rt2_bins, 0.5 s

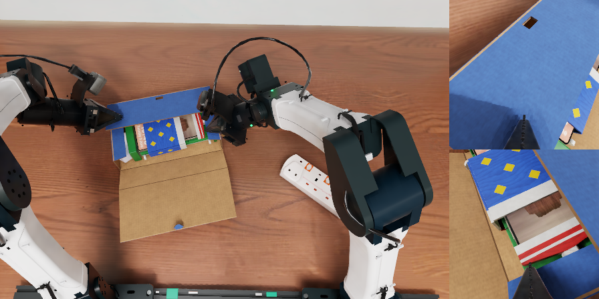R 379 44 78, 4 73 -68, 100 -9 -4, 0. L 396 268 100, 29 -70 -65, -61 -66 44, 0. Camera 43 1 750, 39 1 -92, 2 -100 -1

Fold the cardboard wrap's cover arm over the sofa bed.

0 108 142 146 93 95 132 151 128 128 110 133 136 134 255
